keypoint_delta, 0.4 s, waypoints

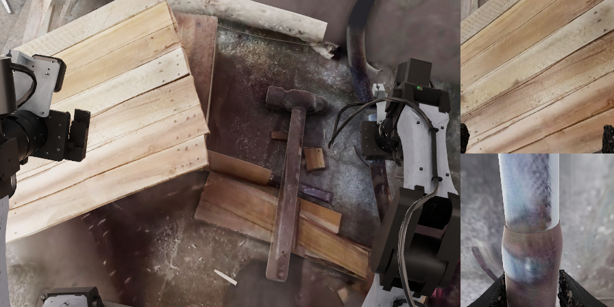R 289 1030 295, -1 100 -3, 100 1 -2, 34. L -254 737 264, 7 86 51, 98 3 -19, 94. Camera 1049, 0 96 28, 100 0 0

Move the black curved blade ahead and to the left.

R500510498534501500465500502 L500500500
